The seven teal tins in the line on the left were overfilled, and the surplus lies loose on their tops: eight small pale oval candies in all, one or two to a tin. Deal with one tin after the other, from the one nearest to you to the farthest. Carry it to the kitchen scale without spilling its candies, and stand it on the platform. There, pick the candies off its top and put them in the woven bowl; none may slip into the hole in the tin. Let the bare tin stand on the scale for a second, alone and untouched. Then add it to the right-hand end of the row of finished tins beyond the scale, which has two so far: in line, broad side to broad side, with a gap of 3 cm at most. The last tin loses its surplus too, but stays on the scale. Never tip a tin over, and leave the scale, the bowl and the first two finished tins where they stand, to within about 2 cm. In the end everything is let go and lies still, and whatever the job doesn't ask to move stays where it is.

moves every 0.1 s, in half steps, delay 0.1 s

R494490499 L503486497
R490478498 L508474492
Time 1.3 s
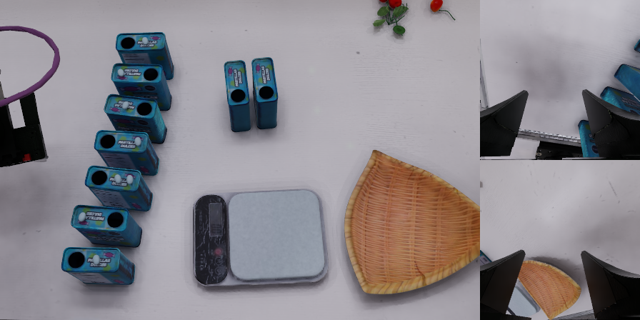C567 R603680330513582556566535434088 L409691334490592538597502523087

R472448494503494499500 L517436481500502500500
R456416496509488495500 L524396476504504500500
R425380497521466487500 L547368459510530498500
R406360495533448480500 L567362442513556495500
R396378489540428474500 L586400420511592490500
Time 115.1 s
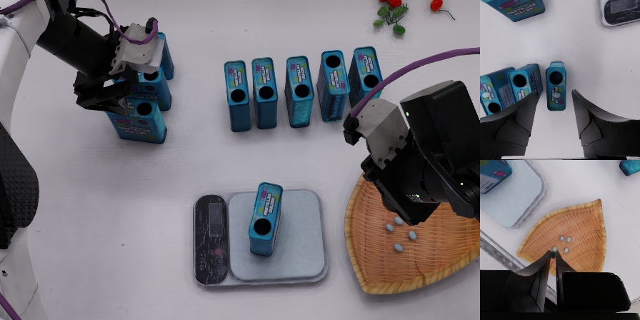C567 R553683311468588534575502566008 L457680354559580489484499401055

R562590528512530503500
R541580525510522502500
R516554523508512501500
R509542519506508501500
R508526517503506499513
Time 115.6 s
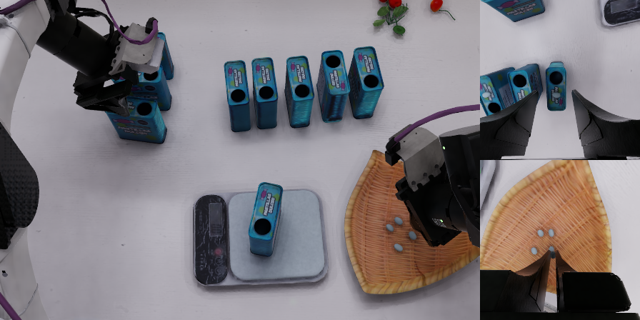C567 R561699310472587540583501556008 L457680354559580489484499401055

R509518510498506499513
R507510510498506499511
R508508508
R506496507
R506484505
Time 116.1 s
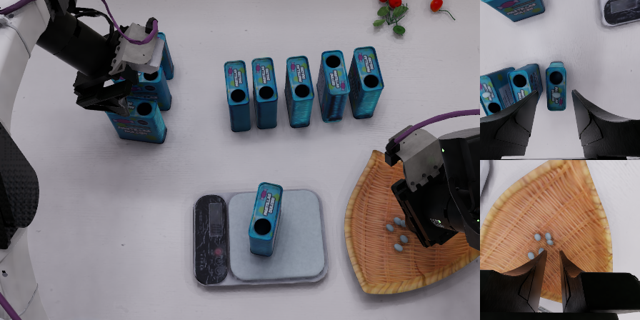C567 R562700311472587540583501556020 L457680354559580489484499401055

R498448504498510499500
R490412507500514500500
R459368513509532500500
R434348510513548501500
R409360497511568500500
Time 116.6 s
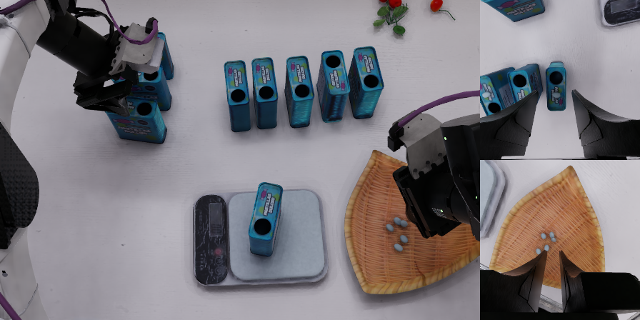C567 R555685313473584546586500551020 L457680354559580489484499401055

R407380493507588499500
R401412495508602497518
R394440501511608496518
R395464504514602493525
R397472509518594493513
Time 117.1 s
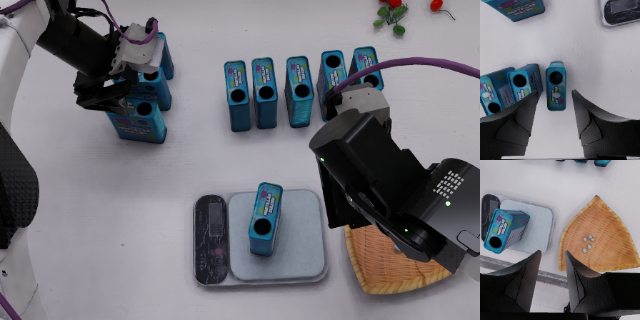C567 R526667310492582557599501513042 L457680354559580489484499401055

R408480514522578495517
R416488517521564496509
R447508516519546496509
R467524516516532494500
R499528513513520490500
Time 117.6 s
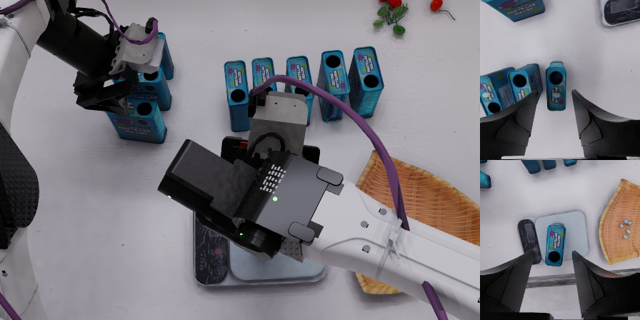C567 R505668310510579561598502482061 L457680354559580489484499401055

R510524513511512490500
R512512512511506490500
R513512510509504489500
R512504512509504489500
R510500511509504489500
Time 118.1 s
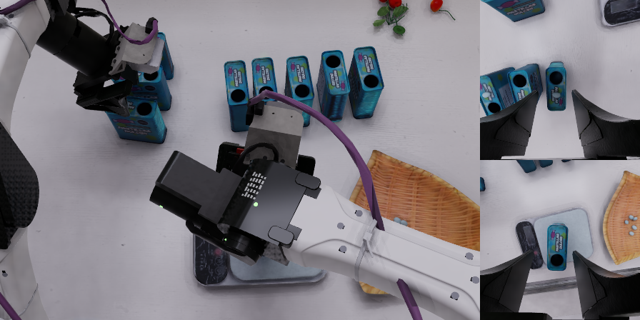C567 R505671310512579561598502479061 L457680354559580489484499401055

R512500512509504489500
R512500512509504489500
R511500509509504491500
R508502506506502492500
R505502502503502493500
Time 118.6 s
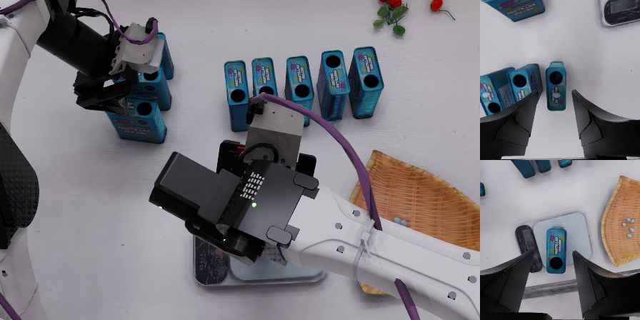C567 R506671311515576563597500477061 L457680354559580489484499401055

R504500502
hold
R497494501
R496490500
R495492502
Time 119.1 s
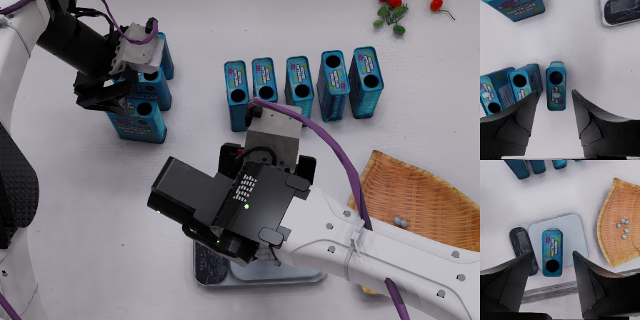C567 R507672312518575564597497477061 L457680354559580489484499401055

R497494501
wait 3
R495508502500500504500
R489518504501498507500
R491536505501498507500
R497554503
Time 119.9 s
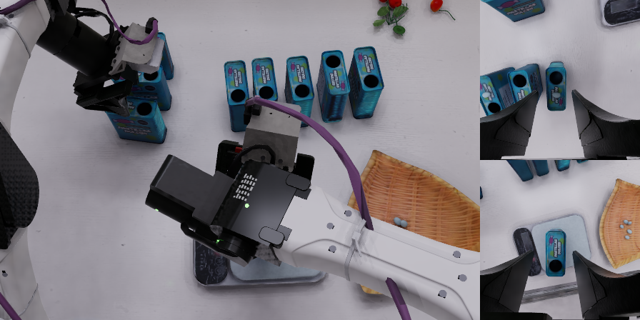C567 R505673312516575565597500477061 L457680354559580489484499401055

R507556499498500499500
R508544497
R505526498
R507520499
R505510498
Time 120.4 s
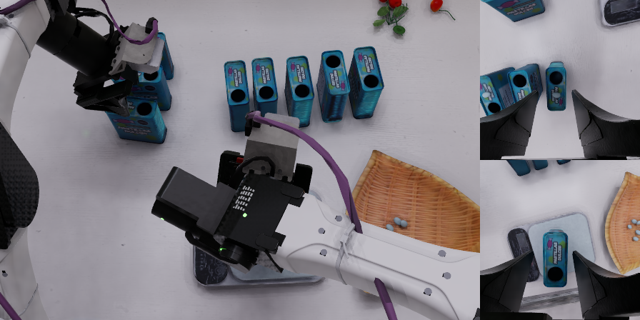C567 R506679312516575564597499477061 L457680354559580489484499401055

R505510498
R508510497
R508510497
R508506497
R505500498
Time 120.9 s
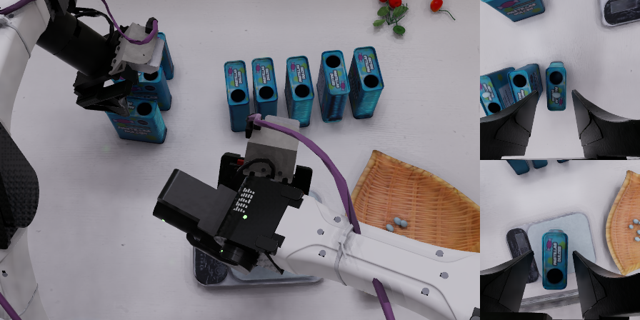C567 R507681312517575564597498477061 L457680354559580489484499401055

R503496499
R500494500
R500496500
hold
hold
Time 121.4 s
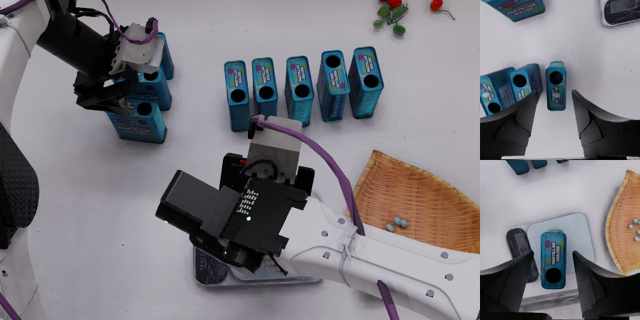C567 R507680312516575565597500477061 L457680354559580489484499401055

hold
R499502497496498498465
R499502497498498499465
R501502498498498499475
R501502498498500499492
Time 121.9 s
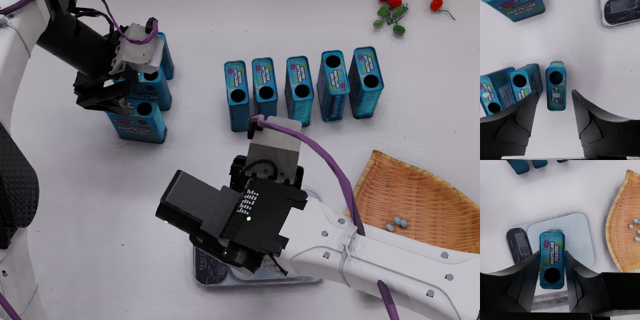C567 R507680312516575564597499477035 L457680354559580489484499401055

R500488500498500499492
R501474498498500499492
R501440498
R497404501
R511388514502496501490
R531392523503492499490
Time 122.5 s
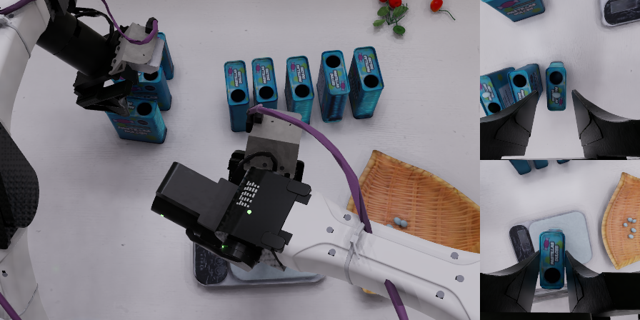C567 R505670312513576564598501478035 L457680354559580489484499401055

R581424545501482494490
R616432569501472494490
R641440587503466497490
R647448592504462500490
R636460593506458501490
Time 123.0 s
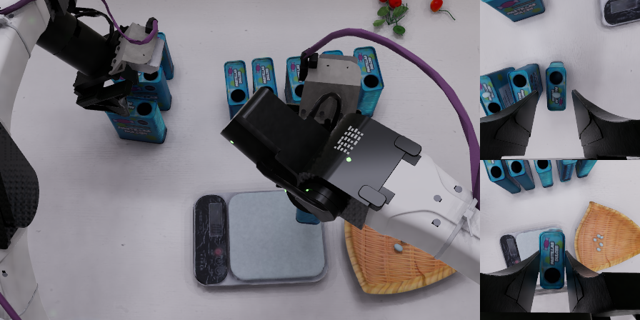C567 R530659322510578562599498487035 L457680354559580489484499401055

R626468595506456501490 L502498501
R621472602508454501490 L502504501501502494500
R619470607509452504490 L502510501499502487500
R605482623514460504490 L502518501500502489500
R592492637515466505490 L502528501500502491500
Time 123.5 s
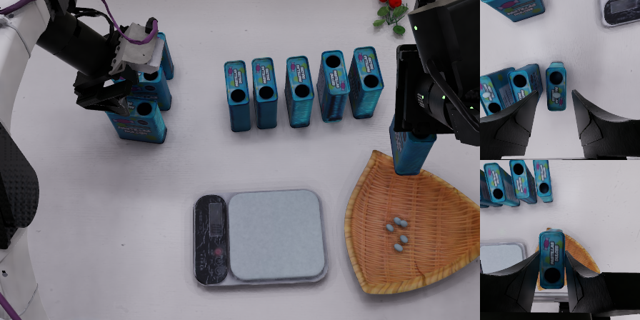C567 R562656338500579561600499501035 L458680354559580489484499401055

R542522657517474505490 L502538501499500493500
R505544675517482505490 L503538503501500492500
R472562671519488506490 L503536503501500492500
R456564667519492506490 L505534504501500492500
R458552643522496505490 L505528504501500492500
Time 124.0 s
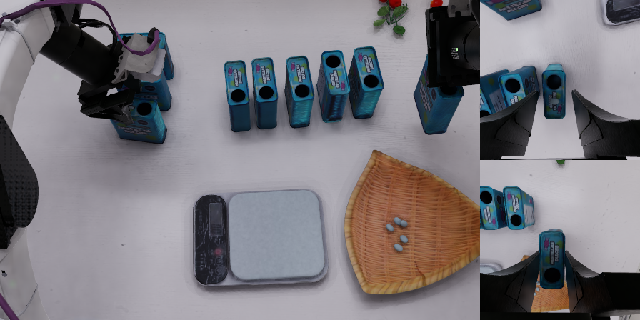C567 R569673361496582558600499508035 L458686354560579488484498401055

R459540626524496506490 L504528500501500492500
R459528591524496506490 L505522498499500493500
R463522569522498505490 L503516497499500493500
R468512552520498504490 L504506500501500494500
R473514536515498505490 L504506500501500494500
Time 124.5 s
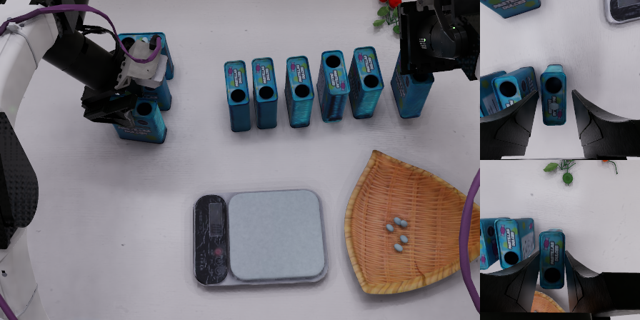C567 R565682372494579561599499510035 L458689354560579488484498401055

R482516527509500504490 L503506497499500493500
R486514522507500503490 L503504497499500493500
R485508524507502503490 L503504497499500493500
R485506524509502504490
R485506524507500503490
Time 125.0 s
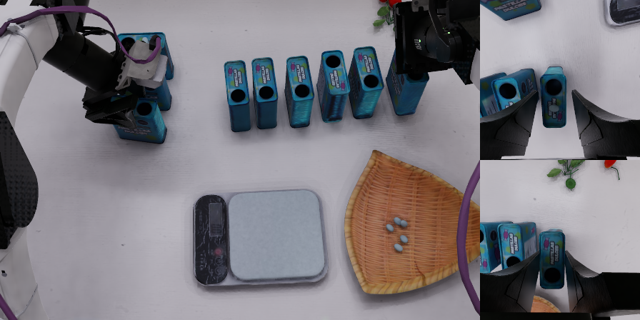C567 R564684372494579561599499511035 L458689353562578488484498401055

R485506524507500503490
R488504523507500503490
R490500517505502502490
R494492513505502502490
R499490508
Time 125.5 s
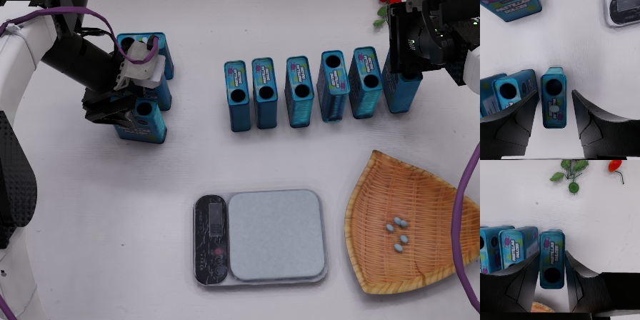C567 R563686375493578563599500511035 L458689354563577488484498401055

R500490504
R501492503
R502494501
R502494501
R502494501
R502494501
R502494501
R502494501
R502494501
R502494501
R502494501
R502494501
hold
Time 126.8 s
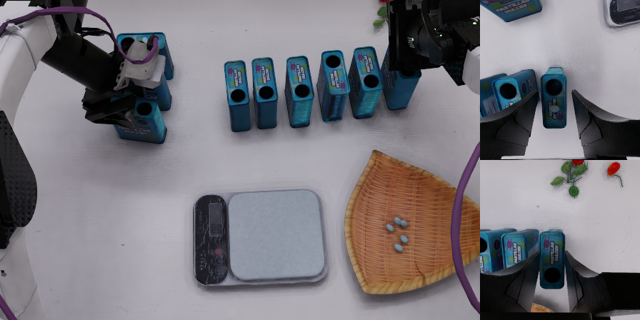C567 R562685376493577564599501510035 L458689354563577488484498401055

hold
hold
hold
hold
hold
hold
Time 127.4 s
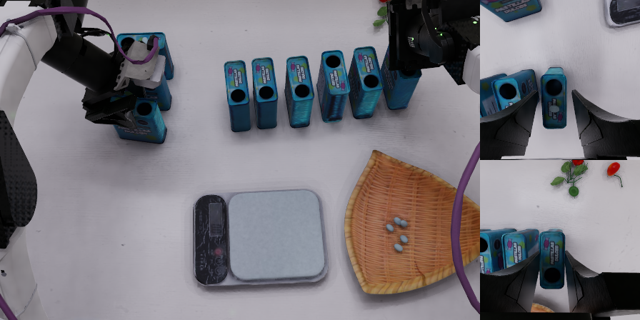C567 R563685375493577564599501510035 L458689354563577488484498401055

hold
R499504497
R498510495504502502490
R499518493
R500526489
R499528487500502500490
R499522488
R499512493503502499514
R498512490500502500508
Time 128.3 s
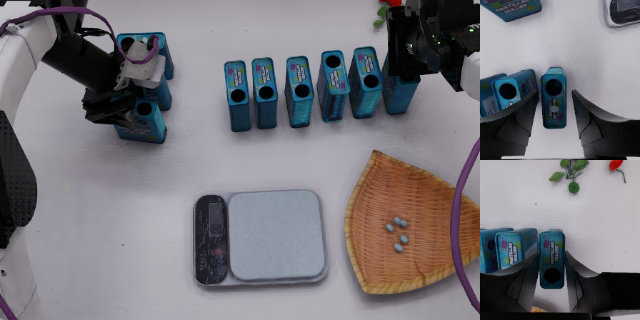C567 R563688375494577564600500509036 L458689354563577488484498401055

R498512490500500500506 L498500499499500502473
R498514486 L500500500499500502473
R498506475 L500500500499500502480
R499496462 L500500500500500500492
R502468442 L501488498500502500493
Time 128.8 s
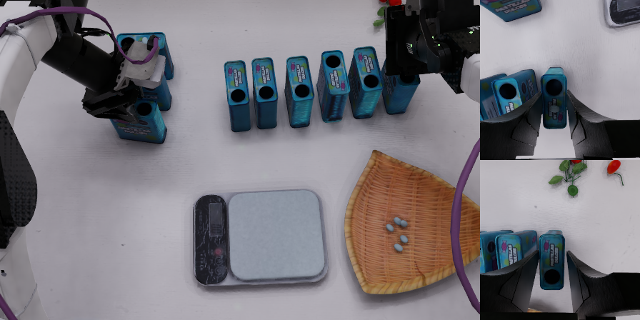C567 R563687374494575565600500509043 L458689354563577488484498401035

R503440425 L503474499502502501493
R504434412 L515448491500494500490
R504440408492500499500 L526422485502488501490
R503470399482486496500 L545412476504472502490
R502502387471472491500 L562400469508458501490
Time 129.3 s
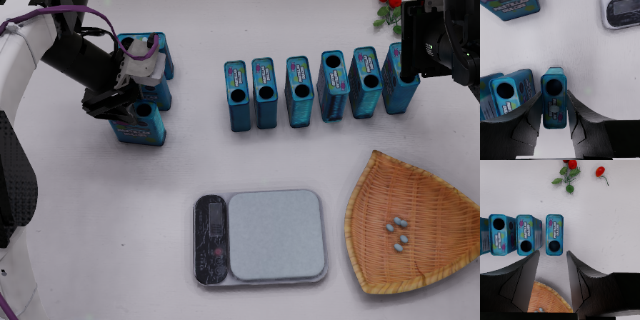C567 R564669364493571570600501509043 L459688352562577488489493401035

R501520356460444487500 L577396460511448500490
R498524328453420483500 L581404461513440499490
R500516318453408483500 L580418468514428498490
R504510320456406485500 L580430472514418498490
R506516345460420487500 L587434471514404498490
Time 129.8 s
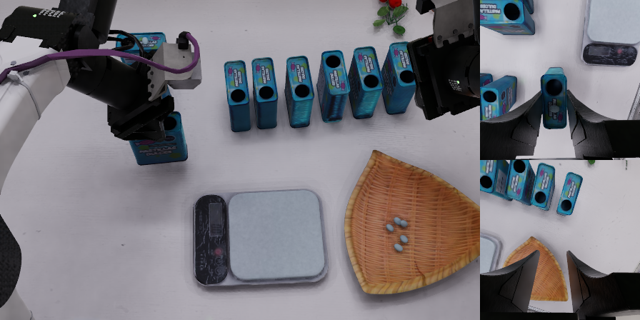C567 R564663341477581554589495545043 L473677337559580505520492402035

R503522366463430490500 L593430473519396496490
R501526400468448494500 L589434476520392494490
R500526426473464497500 L581438481524390491490
R500522452478478499500 L568446489524388491490
R497516468484486502500 L560454489525390489490
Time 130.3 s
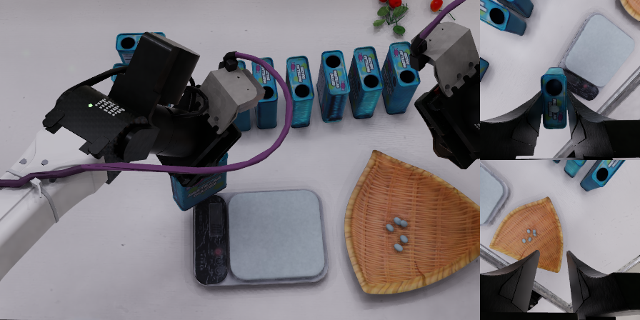C567 R565663326470588537573496568043 L490673323542584533565498424035

R495514476487490505500 L558456487525392487490
R496512481489494506500 L560458483528394486490
R495512482489494506500 L564462485526406485490
R497512483489496504500 L571468488524416485490
R496512485489496504500 L559480504523438484490
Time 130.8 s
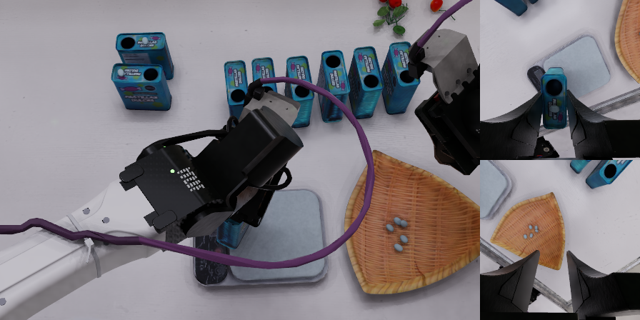C567 R565663325469589534571498571043 L503674313519583552592503462035

R496510489492498503500 L544490513523458484490
R498508495495498502500 L523494521520474485490
R499508497 L515494526521484487490
R500508500 L513500525520488489490
R502508501 L513504525518490488490
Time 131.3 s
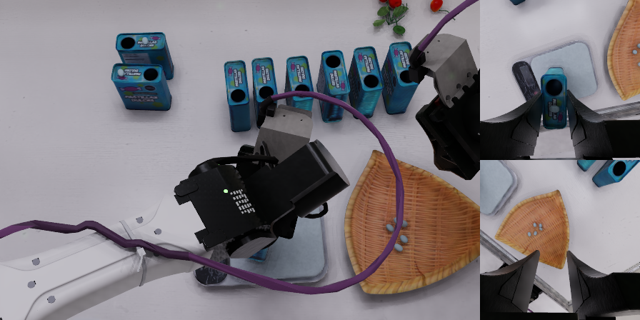C567 R565663323467589531570501572043 L506678311511582556597504475035

R502508501 L516500527518492488490
R502506501 L519498526518492488490
R500506500 L519496526518494488490
R500504500 L515502524517494490490
L511506520515494491490
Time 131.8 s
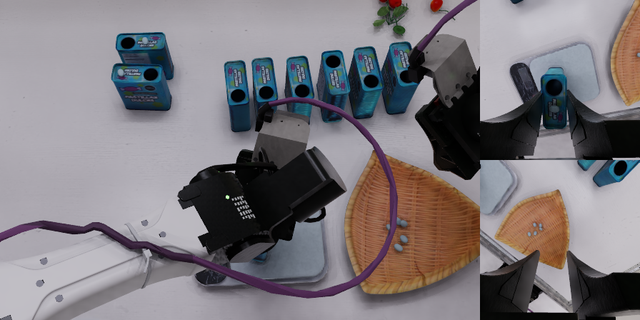C567 R565664323467589531570502572043 L507681312512581558597502476035

L507512514511494494490
L504510511511496496490
L503510508508496497490
L501510507507496499490
L500508504505496498490
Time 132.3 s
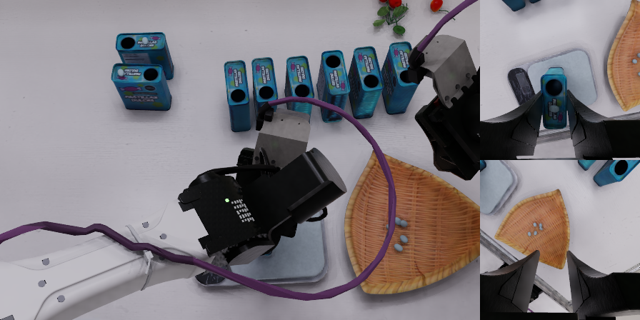C567 R565664323467589530570502572043 L508681313514579560597501477035

L500510504504496500490
L500510504504496500490
L498508504
L498508504
L497508503
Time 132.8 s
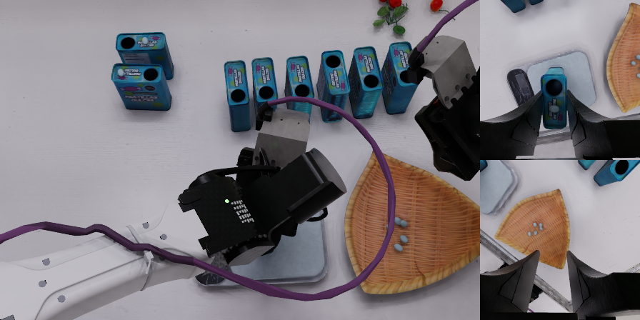C567 R565664323467589530570502572043 L508681314514577562597500478035

L496508500
L496508500
L496508498
L496508500
L498504499501500503540
L500500500499500502540
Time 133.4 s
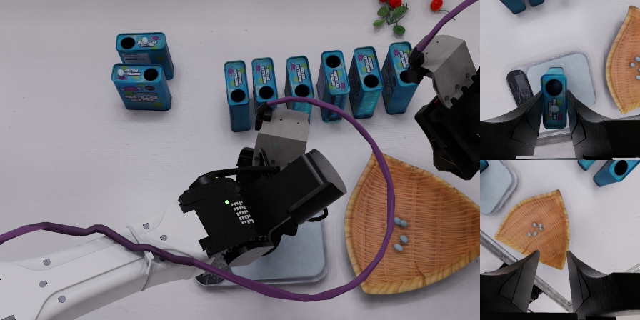C567 R565664323467589530570502572043 L508682314514577562598500478042

L502496501500500500538
L509476504504500495508
L510458502505500494505
L510444498505500494500
L508412488506500492500
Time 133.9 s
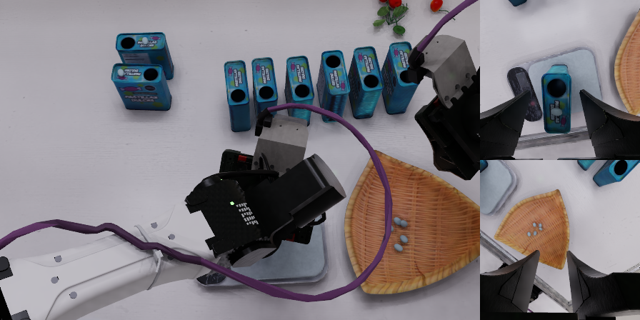C567 R565664323467589530570501572043 L506685312509580559597505478080

L509378480507500490500
L511362481508500486500
L501360483508500486500
L485384504509524489500
L475406526508550492500
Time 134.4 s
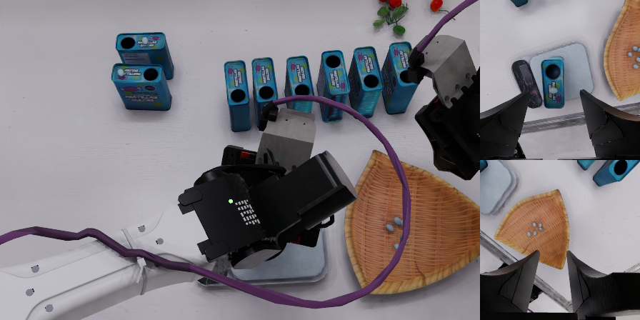C567 R565664323467589530570501572043 L507672309512580559597503476080

R488500497 L448432558510578493494
R476500494498496499500 L427450590510594491494
R440500487499488497495 L408466608513606490490
R407500478499480497495 L409466615515616487494
R365500468499470497491 L413470612516622483492
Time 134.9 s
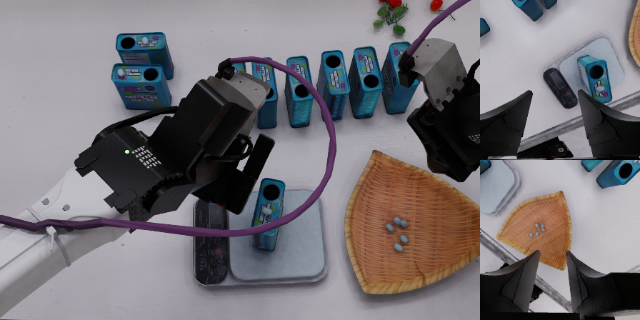C567 R558665321467590528565501576038 L485672325531584546582501443070

R343498465499466497494 L413472608516624483495
R330496464499462497491 L417476608514624482492
R323486469501462498494 L414472604513622482495
R330480475504464502492 L415468598513614480492
R339482474504466502495 L413464593512606479495
